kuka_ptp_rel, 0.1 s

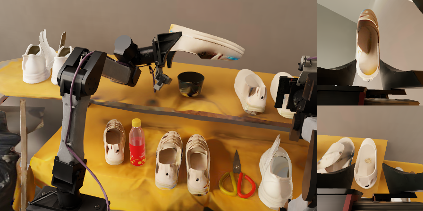R joints -1 60 38 19 -8 -1, 380 -293 322, 99 12 -5, 12 -99 1, 86. L joints -10 110 74 75 67 113, 430 83 451, 12 -96 25, 88 -1 -48, 67. Camera -592 -130 827, 82 23 -52, 27 -96 0

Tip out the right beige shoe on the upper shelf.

R: PTP_REL {A1 0.05, A2 -0.04, A3 -0.06, A4 0.04, A5 0.08, A6 0.00}
R: GRIP(87.0)
L: PTP_REL {A1 -0.02, A2 -0.15, A3 -0.25, A4 -0.27, A5 -0.06, A6 0.11}
L: GRIP(25.6)
